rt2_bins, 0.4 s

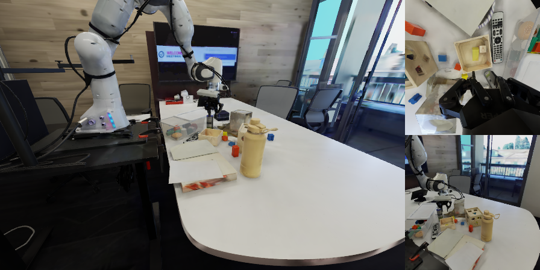R 567 90 166, -2 4 -100, -60 80 4, 44. Camera 199 -831 448, 28 88 -39, 95 -31 0

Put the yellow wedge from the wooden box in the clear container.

0 129 125 102 127 129 129 129
